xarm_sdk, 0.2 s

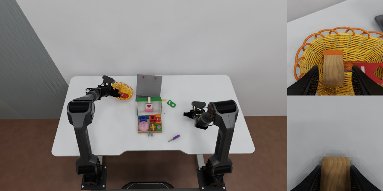R 372 -288 14, 68 -10 -73, -13 -99 1, 31. L 508 238 70, 64 -31 -70, -44 -90 0, 42. Camera -156 42 1027, 54 0 -84, 1 -100 0
right.set_servo_cartesian([372.0, -287.6, 13.6, 179.1, -43.4, -6.9])
right.set_gripper_position(260)
left.set_servo_cartesian([508.0, 238.4, 69.8, -179.7, -45.5, -26.1])
left.set_gripper_position(361)

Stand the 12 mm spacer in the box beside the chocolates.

right.set_servo_cartesian([373.9, -287.6, 13.5, 179.5, -43.6, -6.8])
right.set_gripper_position(152)
left.set_servo_cartesian([508.2, 238.5, 69.7, -179.8, -45.4, -26.0])
left.set_gripper_position(365)
